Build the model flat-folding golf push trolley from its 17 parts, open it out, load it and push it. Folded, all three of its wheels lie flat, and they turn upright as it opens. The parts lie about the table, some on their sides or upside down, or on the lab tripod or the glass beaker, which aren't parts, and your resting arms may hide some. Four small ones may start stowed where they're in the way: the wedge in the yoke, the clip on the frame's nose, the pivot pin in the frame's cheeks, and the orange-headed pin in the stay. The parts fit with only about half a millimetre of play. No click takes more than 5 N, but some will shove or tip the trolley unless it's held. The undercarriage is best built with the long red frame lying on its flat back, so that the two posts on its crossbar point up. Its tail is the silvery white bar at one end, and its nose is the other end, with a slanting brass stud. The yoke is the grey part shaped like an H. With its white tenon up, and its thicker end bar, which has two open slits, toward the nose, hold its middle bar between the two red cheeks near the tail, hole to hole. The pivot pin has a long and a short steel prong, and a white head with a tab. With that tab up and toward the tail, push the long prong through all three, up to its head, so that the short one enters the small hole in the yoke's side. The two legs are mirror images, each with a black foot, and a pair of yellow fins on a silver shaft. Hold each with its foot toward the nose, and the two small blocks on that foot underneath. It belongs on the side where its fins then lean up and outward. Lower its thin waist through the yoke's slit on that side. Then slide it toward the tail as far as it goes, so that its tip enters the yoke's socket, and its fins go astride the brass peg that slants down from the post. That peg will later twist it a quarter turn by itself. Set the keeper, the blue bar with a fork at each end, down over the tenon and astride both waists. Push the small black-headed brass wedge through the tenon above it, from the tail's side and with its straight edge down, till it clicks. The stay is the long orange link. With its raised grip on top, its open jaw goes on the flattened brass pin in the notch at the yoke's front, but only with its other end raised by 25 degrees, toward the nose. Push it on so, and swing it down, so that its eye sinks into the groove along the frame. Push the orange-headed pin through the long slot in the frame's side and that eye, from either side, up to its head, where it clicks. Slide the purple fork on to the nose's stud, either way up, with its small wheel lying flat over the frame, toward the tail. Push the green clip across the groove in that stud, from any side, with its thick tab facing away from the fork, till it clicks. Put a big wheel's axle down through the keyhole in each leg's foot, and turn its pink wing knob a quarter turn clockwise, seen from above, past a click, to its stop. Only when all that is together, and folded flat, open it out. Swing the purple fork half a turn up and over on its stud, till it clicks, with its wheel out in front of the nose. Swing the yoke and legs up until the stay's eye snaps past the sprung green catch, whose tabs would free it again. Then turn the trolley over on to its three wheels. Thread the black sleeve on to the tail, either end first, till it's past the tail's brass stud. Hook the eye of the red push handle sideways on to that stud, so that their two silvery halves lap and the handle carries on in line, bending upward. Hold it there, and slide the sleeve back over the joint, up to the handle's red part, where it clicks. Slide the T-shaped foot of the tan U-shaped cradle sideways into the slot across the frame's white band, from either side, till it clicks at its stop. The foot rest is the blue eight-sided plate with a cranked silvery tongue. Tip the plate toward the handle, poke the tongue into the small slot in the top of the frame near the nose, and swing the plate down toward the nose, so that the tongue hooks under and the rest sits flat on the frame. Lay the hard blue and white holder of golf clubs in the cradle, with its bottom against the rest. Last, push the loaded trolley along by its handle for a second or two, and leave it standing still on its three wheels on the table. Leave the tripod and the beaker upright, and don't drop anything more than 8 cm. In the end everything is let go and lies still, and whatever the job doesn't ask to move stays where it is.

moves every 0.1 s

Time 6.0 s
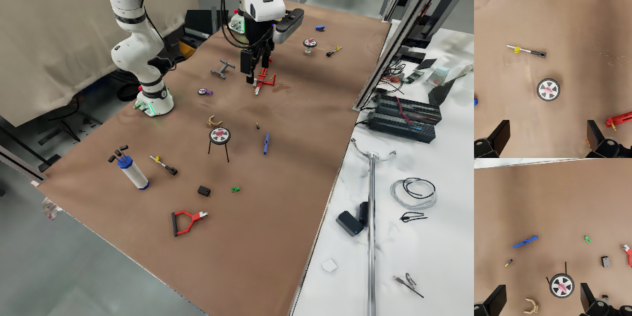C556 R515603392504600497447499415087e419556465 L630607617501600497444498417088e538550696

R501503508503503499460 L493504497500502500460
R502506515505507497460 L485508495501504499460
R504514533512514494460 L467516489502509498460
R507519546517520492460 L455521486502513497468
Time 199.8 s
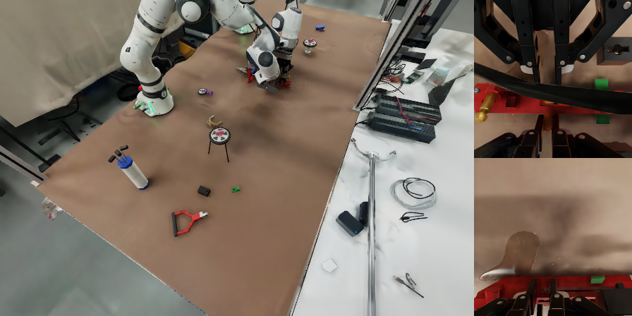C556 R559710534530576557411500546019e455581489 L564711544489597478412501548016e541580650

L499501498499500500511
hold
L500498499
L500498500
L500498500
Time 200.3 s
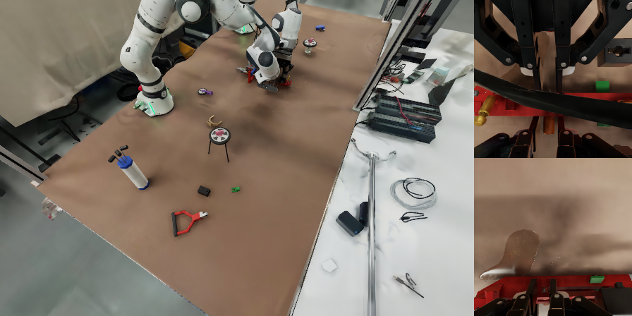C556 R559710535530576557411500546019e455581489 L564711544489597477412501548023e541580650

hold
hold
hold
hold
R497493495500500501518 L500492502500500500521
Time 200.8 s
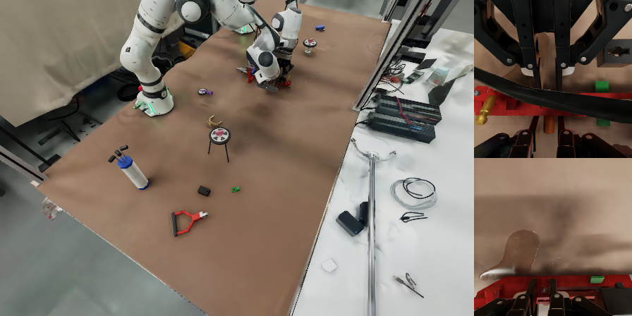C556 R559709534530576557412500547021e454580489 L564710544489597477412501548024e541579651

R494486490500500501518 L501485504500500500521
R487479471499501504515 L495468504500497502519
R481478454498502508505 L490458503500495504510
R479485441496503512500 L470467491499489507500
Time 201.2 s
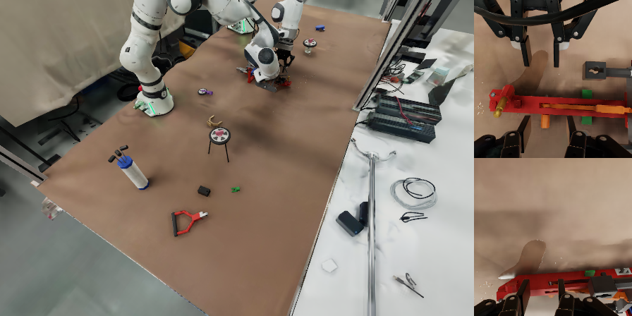C556 R555703524527578556413495549037e449574487 L561698543487596474410500544044e539573655

R481491439496505514500 L454483482498483510500
R481498439495506514500 L444497476498481511500
R481498439495505513500 L447495477498481511500
R481496438494505513500 L450493481499481513500
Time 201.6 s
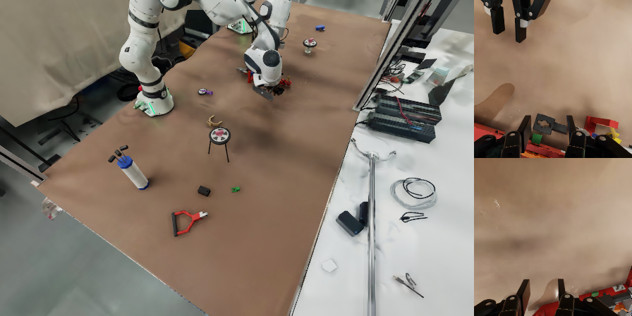C556 R548700498516586549419482556037e445570482 L538692534479592467403485519044e533572655

R482496439494506514500 L448495482499480514500
R483497439494507513500 L446498484500479515500
R483498438494506513500 L445498485501479515500
R483498437493506513500 L445499487502478516500
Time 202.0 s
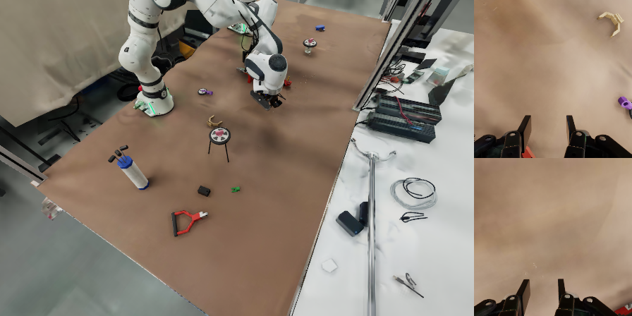C556 R540699473503591541430473566037e444569478 L514689527470586459408462489044e527573652

R483497438493506513500 L444499488502478517500
R483497439492507512500 L443502490503477519500
R483498438492507511500 L444503491504477520500
R484498438492507511500 L444505494506477521500
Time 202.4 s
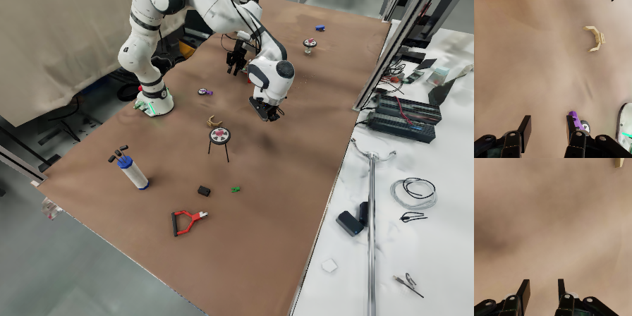C556 R533698447491595531443469576037e447572473 L489688523462578451432440458044e522575649

R483498438492507511500 L443507495507475522500
R483497437492507511500 L451518496506479520500
R483497438491507511500 L460527496505482517500
R484497437491507511500 L481528493503491509500
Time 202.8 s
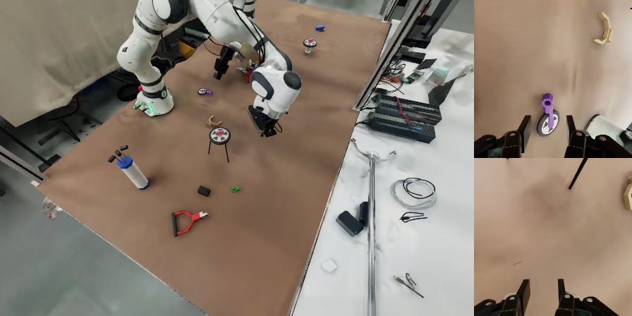C556 R525696417477595520458472586037e451580467 L466696522456571445471431434044e520585642

R484497438490507510500 L494520491
R483496438490507510500 L500508494
R483496438490507510500 L501504498
R484496437490507509500 L501502500
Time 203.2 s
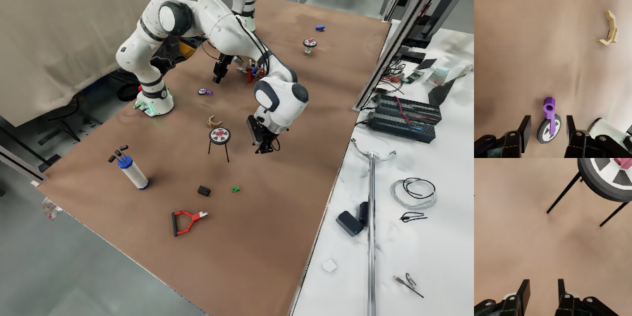C556 R518695391466593509472480594037e456591459 L465699520456571445472431434044e520590640

R484497436490507509500
R483497437489507509500
R484497438489506509500
R484500440489506508500
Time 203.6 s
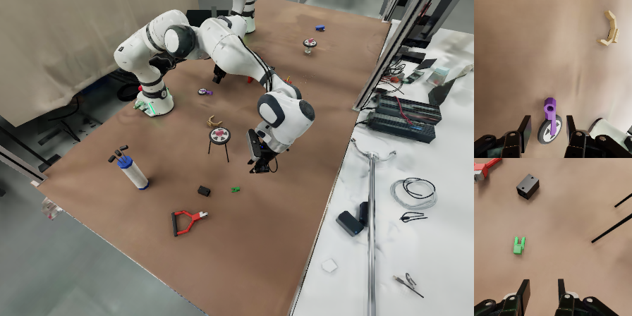C556 R512695369456590500481491598037e458605450 L465700520456571445472431434044e520590640

R484502445490506506500
R490502466494503504500
R494507487
R496512499
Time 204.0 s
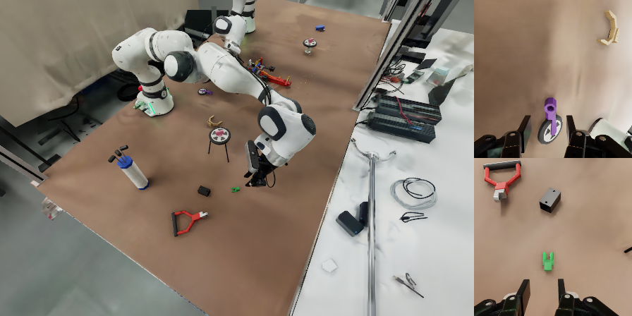C556 R507698354450587494487499599037e455622438 L465700520456571445472431434044e520590640

R495510498
R495503496
R498497497
R498498498
